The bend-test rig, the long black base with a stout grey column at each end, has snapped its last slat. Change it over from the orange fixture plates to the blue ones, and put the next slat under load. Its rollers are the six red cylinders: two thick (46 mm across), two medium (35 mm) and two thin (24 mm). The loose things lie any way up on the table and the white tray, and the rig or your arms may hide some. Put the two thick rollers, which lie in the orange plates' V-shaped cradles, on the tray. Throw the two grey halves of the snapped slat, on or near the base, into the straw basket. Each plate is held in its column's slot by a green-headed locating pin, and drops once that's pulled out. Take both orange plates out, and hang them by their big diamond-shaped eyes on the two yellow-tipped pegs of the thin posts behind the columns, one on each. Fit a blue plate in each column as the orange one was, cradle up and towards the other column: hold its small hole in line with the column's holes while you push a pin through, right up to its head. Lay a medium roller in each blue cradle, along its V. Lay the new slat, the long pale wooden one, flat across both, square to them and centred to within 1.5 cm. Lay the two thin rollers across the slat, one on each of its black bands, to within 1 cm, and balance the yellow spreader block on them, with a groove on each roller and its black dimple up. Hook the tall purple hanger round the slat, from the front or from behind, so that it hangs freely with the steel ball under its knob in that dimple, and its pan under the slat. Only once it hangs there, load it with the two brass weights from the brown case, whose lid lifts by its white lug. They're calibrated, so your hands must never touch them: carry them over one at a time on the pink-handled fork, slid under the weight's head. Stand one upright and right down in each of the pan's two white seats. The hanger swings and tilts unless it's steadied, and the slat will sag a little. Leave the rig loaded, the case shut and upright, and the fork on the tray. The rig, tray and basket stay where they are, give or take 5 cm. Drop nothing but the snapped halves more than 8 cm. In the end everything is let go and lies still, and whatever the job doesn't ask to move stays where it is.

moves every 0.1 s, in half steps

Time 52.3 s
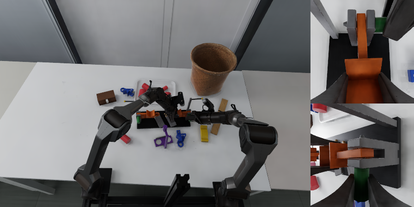C556 R549718373429563531567574503017 L534719379553585502504500400036

L498500500498498500464
L500502498498498500464
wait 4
R499500488
R501500478
R501502478
R499502478
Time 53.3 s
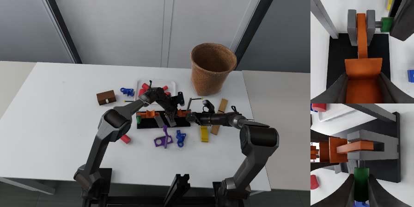C556 R549718371430564532568574502017 L534719379553585502505500400036

R499502478
R499502476
R499500480
R499500480
R499502480
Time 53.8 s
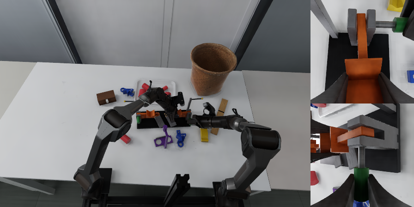C556 R549718367430564531568574503017 L534720379553585502506499400036

R497502484
R497500490
R498500494
R498502496
R498500496
R498500496
R498502496
R498500496
R498500496
R498500496
R498502496
R498502496
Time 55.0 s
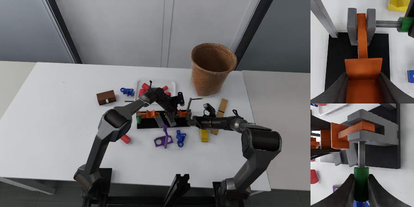C556 R549718366430564532568574503017 L534720379553585502506499400036

R498500496
R498500496
hold
R498500496
R498500496
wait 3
L498476500
L496452500
L490438499
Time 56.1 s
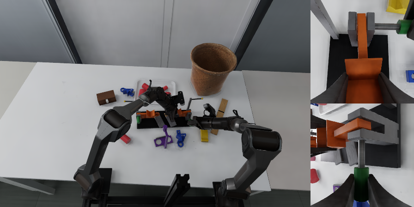C556 R549718365429563531567574503017 L534717379553585503505500400036

L486430499
L484444497
L480458499
R500500504502498500500 L484478503
R502500506506498500500 L488488505
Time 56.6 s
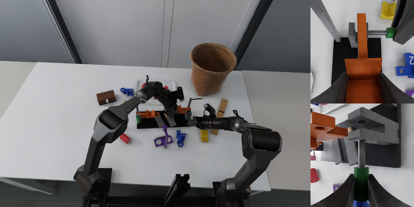C556 R549718365429563531567574504017 L532708378553585502504499400036

R502500508508498500500 L494492504
R505500510510498501500 L496494502
R505500512510500501500 L496494502
R503498512510500501500 L496494502
R503498516510500501500 L496494502
